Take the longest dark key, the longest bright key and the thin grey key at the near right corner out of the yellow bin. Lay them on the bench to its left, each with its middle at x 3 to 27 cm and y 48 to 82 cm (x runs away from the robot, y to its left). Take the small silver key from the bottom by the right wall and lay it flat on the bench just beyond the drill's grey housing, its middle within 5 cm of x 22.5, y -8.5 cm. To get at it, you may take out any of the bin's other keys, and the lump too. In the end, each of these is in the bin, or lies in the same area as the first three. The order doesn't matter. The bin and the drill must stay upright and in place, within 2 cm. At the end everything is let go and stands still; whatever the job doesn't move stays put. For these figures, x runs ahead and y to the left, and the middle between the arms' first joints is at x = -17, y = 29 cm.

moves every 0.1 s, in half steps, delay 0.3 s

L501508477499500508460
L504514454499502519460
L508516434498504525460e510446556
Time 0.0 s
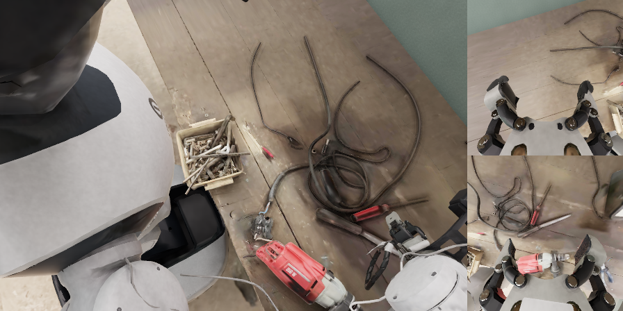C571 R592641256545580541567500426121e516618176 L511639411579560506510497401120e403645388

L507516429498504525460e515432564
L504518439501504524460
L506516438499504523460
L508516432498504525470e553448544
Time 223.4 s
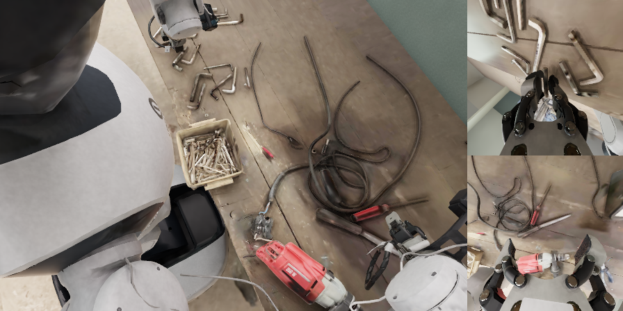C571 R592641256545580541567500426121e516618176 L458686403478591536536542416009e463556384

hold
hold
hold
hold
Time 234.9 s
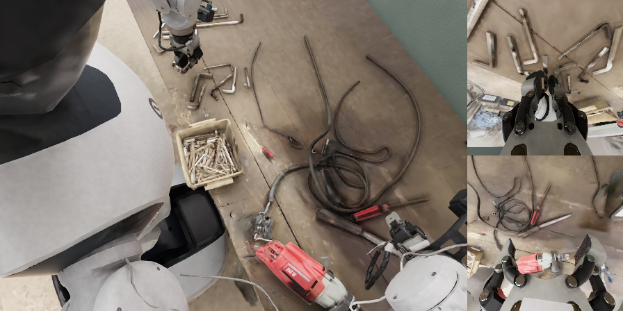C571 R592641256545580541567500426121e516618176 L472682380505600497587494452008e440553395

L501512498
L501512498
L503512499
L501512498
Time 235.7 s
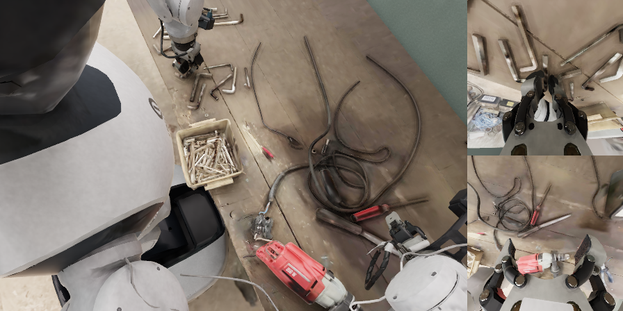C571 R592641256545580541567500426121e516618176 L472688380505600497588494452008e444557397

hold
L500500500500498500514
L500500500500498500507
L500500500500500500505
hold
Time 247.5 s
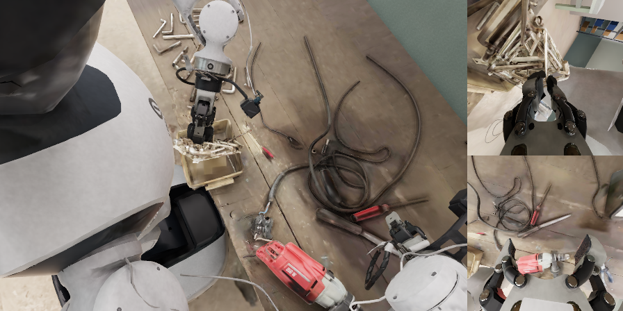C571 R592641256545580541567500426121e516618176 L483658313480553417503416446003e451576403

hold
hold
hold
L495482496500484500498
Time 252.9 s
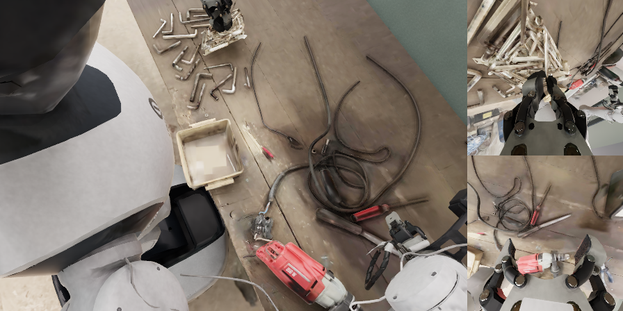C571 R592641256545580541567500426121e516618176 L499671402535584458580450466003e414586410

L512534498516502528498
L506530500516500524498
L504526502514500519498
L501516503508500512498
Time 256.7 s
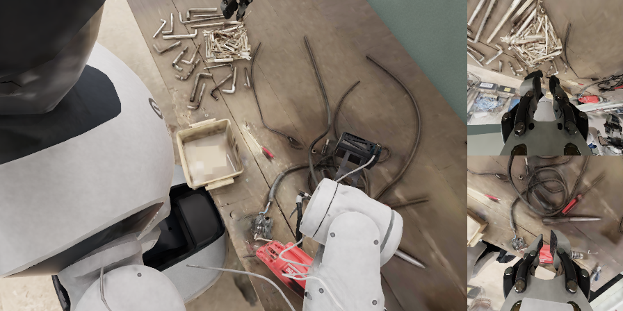C571 R557652280526591533591489459013e527613185 L505655402500598478590491458012e440565403

R441516538487480501500 L500492506
R441516538487480501500 Le508486490
R441516538487478501500 Le510482487
R440518540488478502500 L497502503
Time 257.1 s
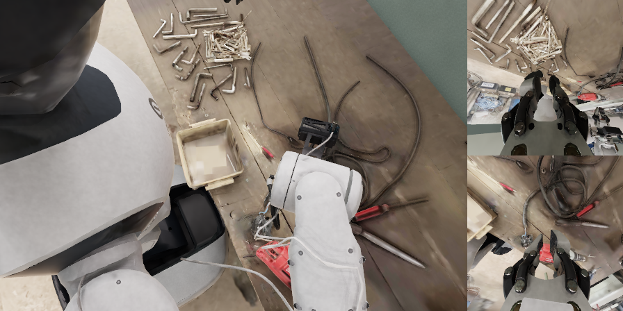C571 R546656287521594528595488472013e533608193 L505649406500598479590491458012e439561401

R441518538488480502500
R441518538487480501500e526466578
R441518538487478501500e522464585
R444518537487478499500 Le512484487
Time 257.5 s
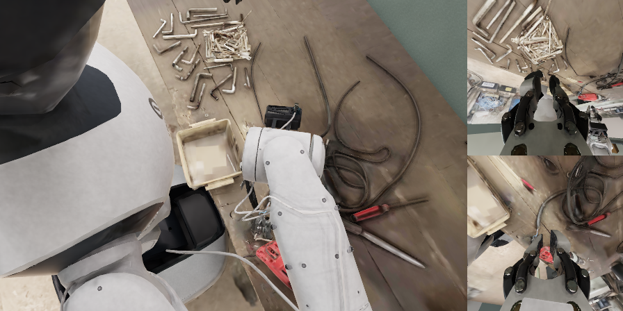C571 R533660295515596523598487487013e539603205 L504649406500598479590491458012e440560400

R444518537487480501500 Le512482486
R441518538487480501500 L498498504
R440520540487480501500e498468594
R444530536487480499500e492464592
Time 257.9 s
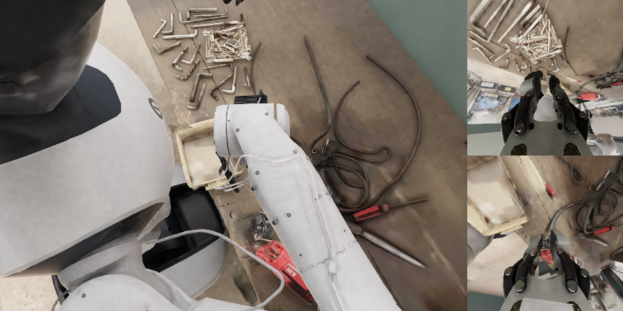C571 R520664304511598515599488505013e543597224 L504649406499598479590491458012e441559399

R454536533491482496500
R462534525493488497500
R471540518495492496500e486486555 Le510486487
R482546512498494495500e485478546 Le510486487
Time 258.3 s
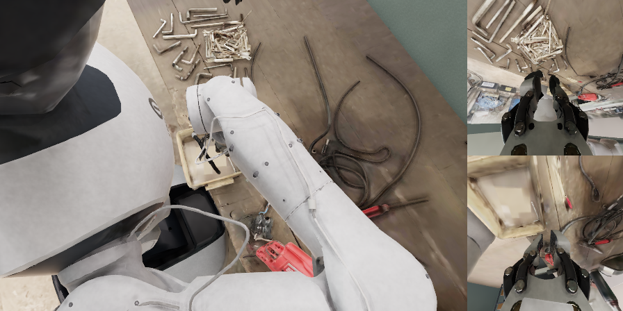C571 R509669311509599509598489518013e543594240 L504649406499598479590491458012e442558398

R491540505499494493500 L498500506
R494526504
R494522504500498496500
R497524503e488474525
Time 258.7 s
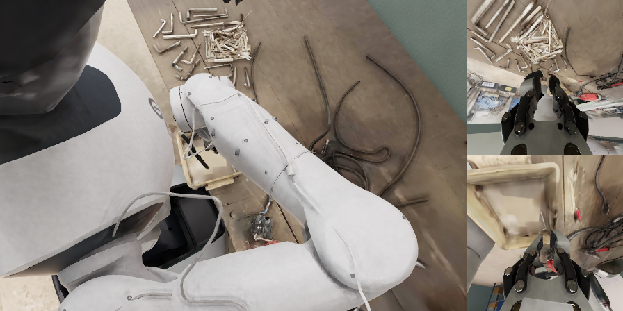C571 R503678315512599507596486524013e540592251 L504649406499598479590492458012e443556397

R496522500e488470525
R506514500500500494500
R502512501 Le508490490
R499512502 Le509490489
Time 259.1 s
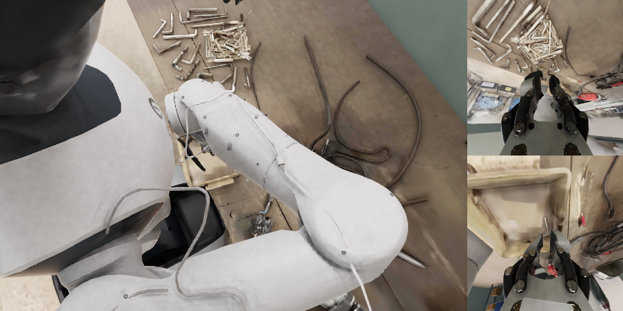C571 R502682315513599508596485525013e539591255 L504649406499598479590491458012e443556396

R497512501e492490514
R497514501499498497500e491488516
R502510501
R502506501
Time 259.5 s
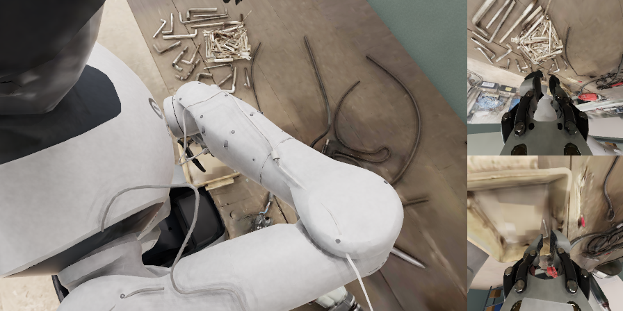C571 R502684316515599508595484525013e538589257 L504649406499598479590491458012e444555396

hold
hold
hold
hold
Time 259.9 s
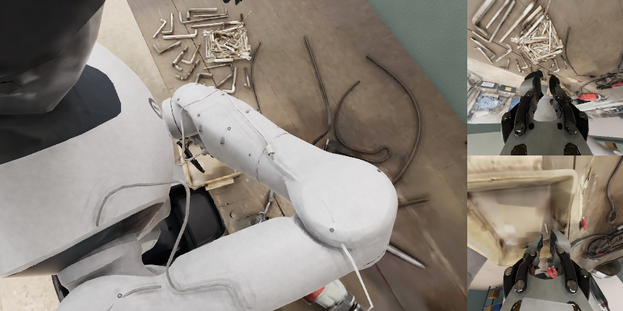C571 R501686316516598508595482526013e537588259 L504649406500598479590491458012e444555395

R500506500
R500510500
R500510500
R502510501
R501510503
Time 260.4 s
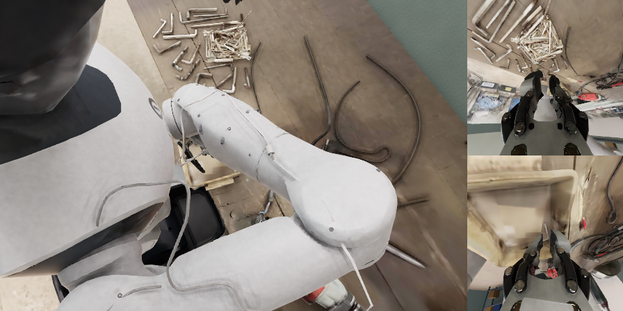C571 R502687316516598508595482526013e537589259 L504649406500598479590491458012e444555395

R500510500
R500510500
R500512500
R499510502
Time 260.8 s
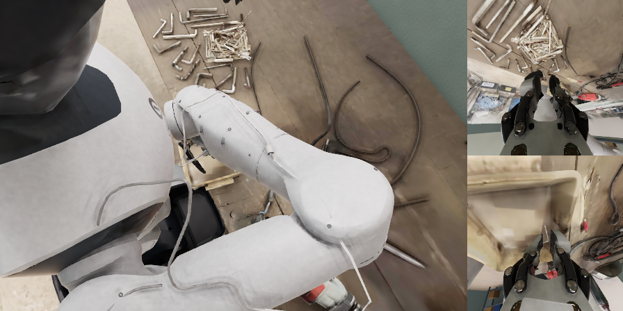C571 R502689316516598508595482526013e537590260 L504649406500598479590491458012e444555395

R500510500
R502512501
R500512500
R500510500
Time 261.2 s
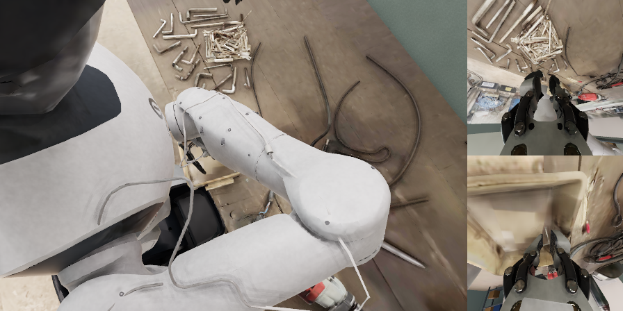C571 R502691316516598508595482526013e537591260 L504649406500598479590491458012e444555395

R500510500
R500510500
R498510499
R500510500
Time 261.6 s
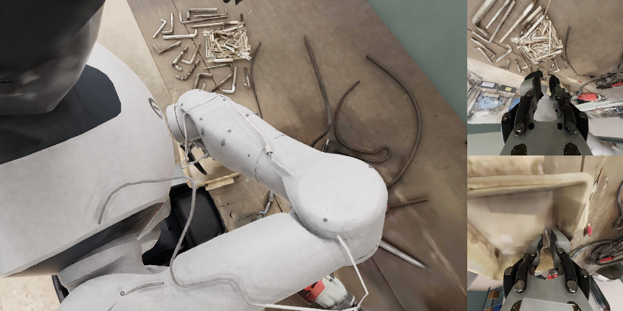C571 R502693316516598508595482526013e536592261 L504649406500598479590491458012e444555395

R500512500
R500512500
R500500500
hold
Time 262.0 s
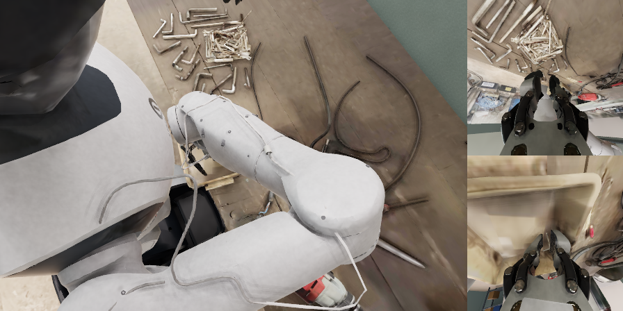C571 R502694316516598508595482526013e536593261 L504649406500598479590491458012e444555395

R500498500
R501496498
R501494498
R501496498
R500498500498500510500
R500500500494500519500
R501500503495502522500
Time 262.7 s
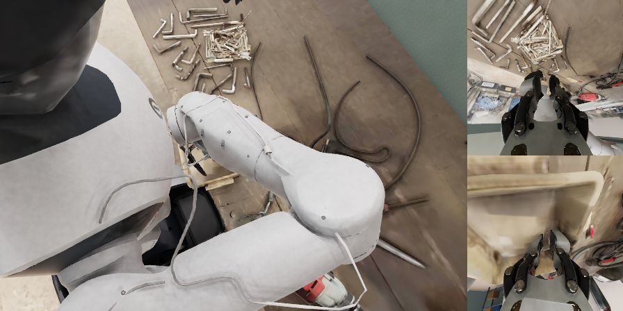C571 R502694316516598508595482526012e537593260 L504649406500598479590491458012e444555395

R497500501496502520500
R497500501498502510500
hold
hold
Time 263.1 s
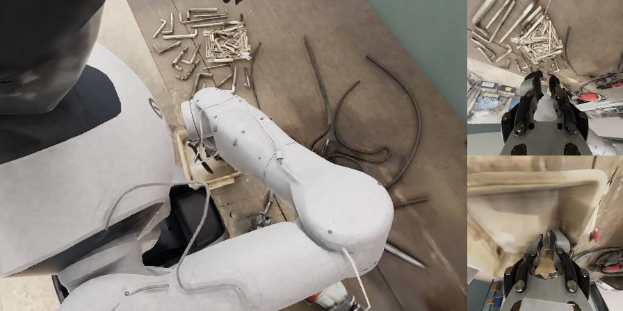C571 R501695316503600504596497527012e538595257 L504649406500598479590491458012e444555395

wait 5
R498502499
hold
R498504499
R498504499
R498506499
R500500500
hold
hold
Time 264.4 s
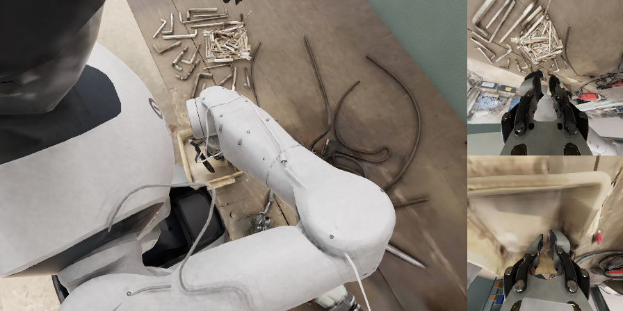C571 R501695316502600504596498526012e539596256 L504649406500598479590491458012e444555395

hold
hold
R500502500
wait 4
R500502500500500500488
R500502500500500500488
hold
hold
hold
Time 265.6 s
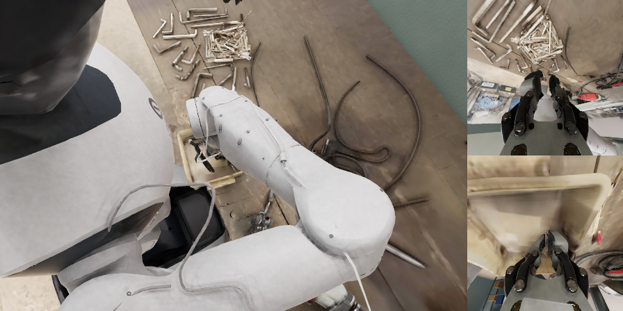C571 R501695316502600504596498527003e539596256 L504649406500598479590491458012e444555395

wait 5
R501486498
R501468498
R502456501
R502452505
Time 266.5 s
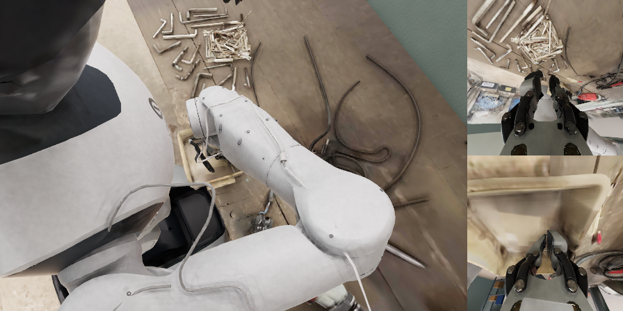C571 R501694316501600504596498527000e539595256 L504649406500598479590491458012e444555395

R501454503
R501454503
R501470503
R503486503
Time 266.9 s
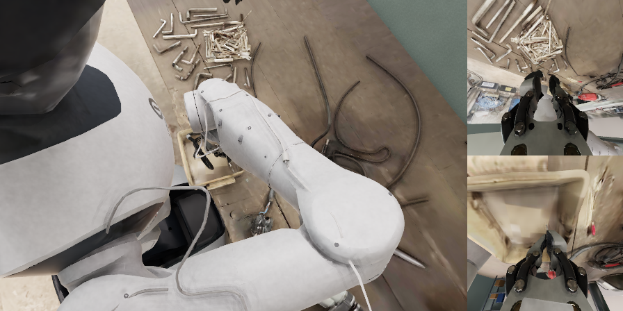C571 R501686316501600503596498527000e539591254 L504649406500598479590491458012e444555395

R500496500
R500496500
R500496500
R500496500
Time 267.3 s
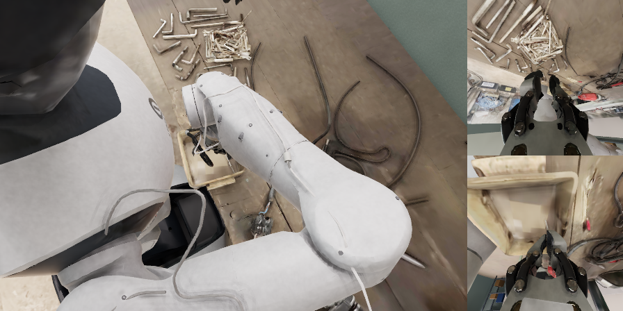C571 R501683316502600504596498527000e539589254 L504649406500598479590491458012e444555395

R502496501
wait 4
R500504500501500498514
R500510500501498498510
R500514500501498498507
R497512497
R497512497501498498500e496490509
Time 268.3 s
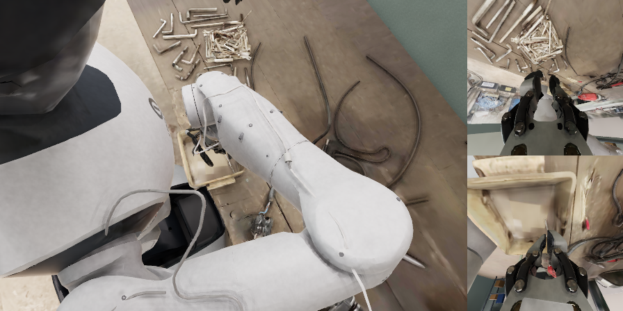C571 R501683316502600504596496527011e539589254 L504649406500598479590491458012e444555395

R499514497e494490510
R503512497500498496500
R501508498
R500510500
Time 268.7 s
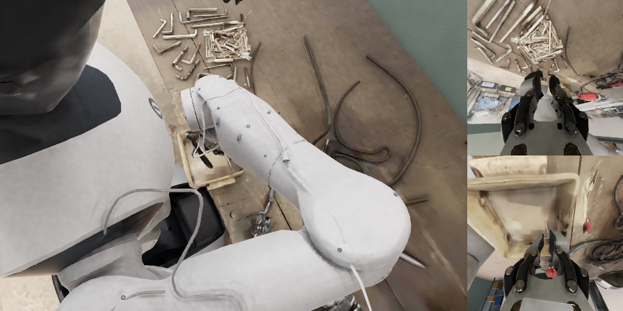C571 R501685316503600505596496528010e539589254 L504649406500598479590491458012e444555395

R501512498501496498500
R501516498
R497512497
R497512497499498497500
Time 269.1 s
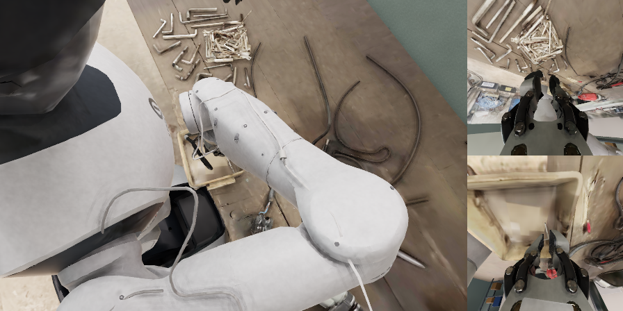C571 R501686316505600506596494529010e538588255 L504649406500598479590491458012e444555395

R498514499
R499516497501498498500
R501510498
R499510497
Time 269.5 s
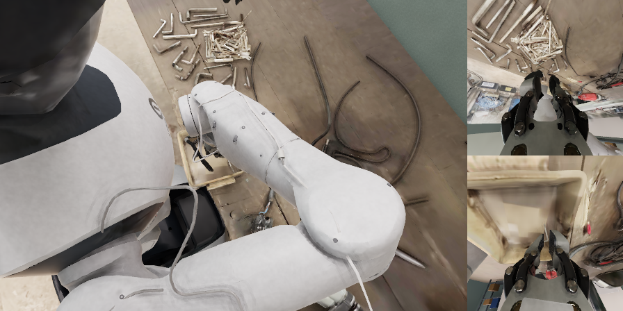C571 R501688316506600506595493530010e538589256 L504649406500598479590491458012e444555395

R499514497501498498500
R499516497
R497512497
R499512497499498497500
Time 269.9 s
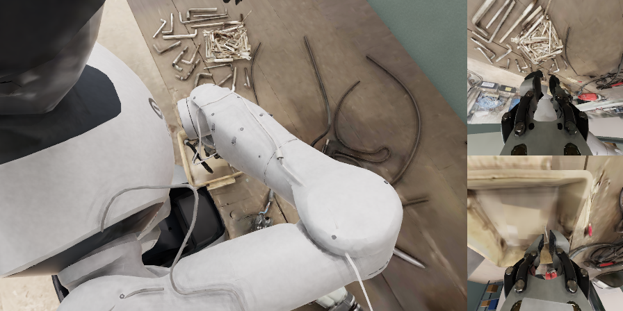C571 R501689316507600507595492530010e538589256 L504649406500598479590491458012e444555395

R498514499
R498516499501498498500
R501512498
R499510497
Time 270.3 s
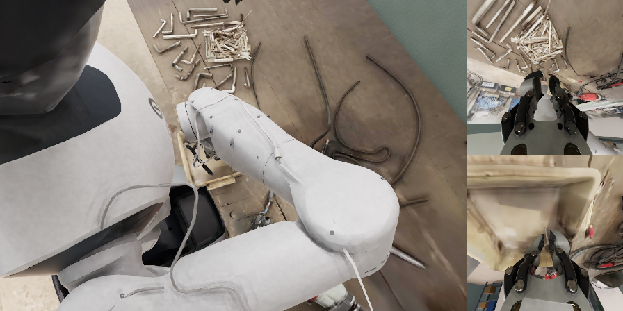C571 R501692315508599507594490532010e538590257 L504649406500598479590491458012e444555395

R499510497
R498512499
R498512499
R498512499
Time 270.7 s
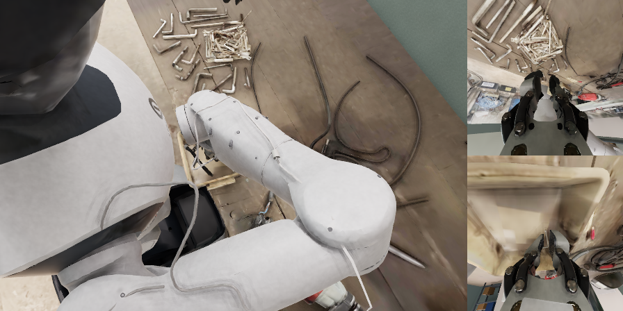C571 R501693315508599507594490532010e538591258 L504649406500598479590491458012e444555395

R501512498
R500512500
R500500500
hold
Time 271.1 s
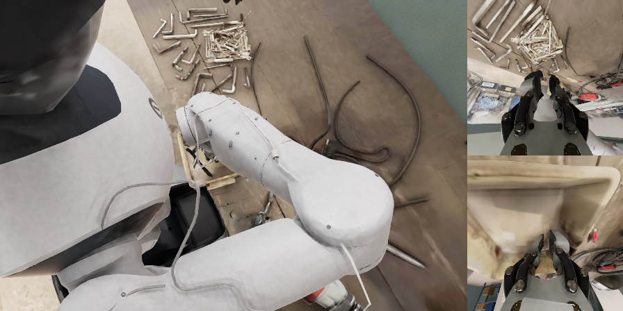C571 R501694315508599507594490532009e538592258 L504649406500598479590491458012e444555395

R500498500
hold
R500500500498490506500
R500506500495480511500
R506508502495486511500
R506508500495490511500
R504506500497496507500
R504504500
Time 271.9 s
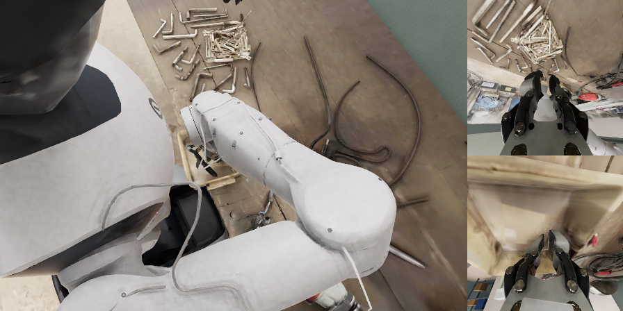C571 R500695315501600505591497542009e538591257 L504649406500598479590491458012e444555395

R504504500
R503504499
R503502499
R503502499
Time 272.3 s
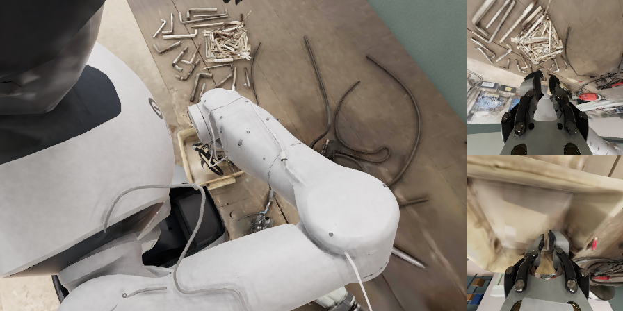C571 R500695315498600504590500544009e539592256 L504649406500598479590491458012e444555395

R500500500
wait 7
R498502499498500504500
R498502499497500507500
R500502500498500506500
hold
hold
hold
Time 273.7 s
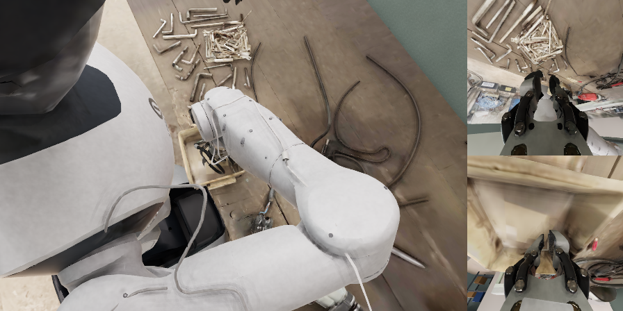C571 R500695316496600502590503543009e539592256 L504649406500598479590491458012e444555395

R502502501500500500492
R502502501500500500492
hold
hold
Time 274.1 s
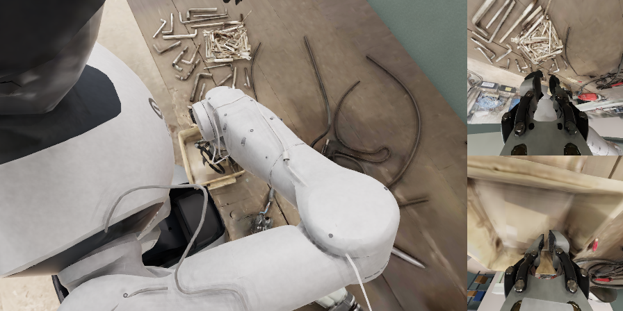C571 R500695316495600502590503543003e539592256 L504649406500598479590491458012e444555395

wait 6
R501484498
R501468498
R501454503
R500452504
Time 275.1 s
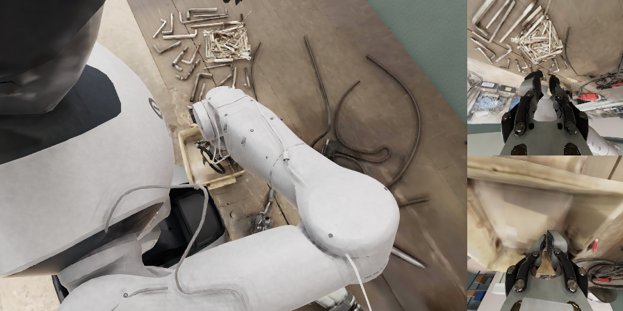C571 R500695315495600502590503543002e539591255 L504649406500598479590491458012e444555395

R501454503
R501454503
R501470503
R501486503
